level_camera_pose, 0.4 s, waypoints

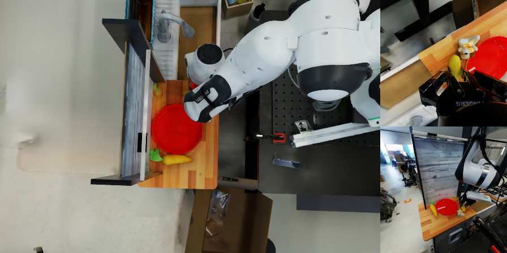R 18 1254 216, -10 98 -18, -48 -21 -85, 30. Camera 1275, 0 100 9, 100 0 0
R505813304490598482452479415030

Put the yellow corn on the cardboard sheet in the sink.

R506807306490598482452479415000
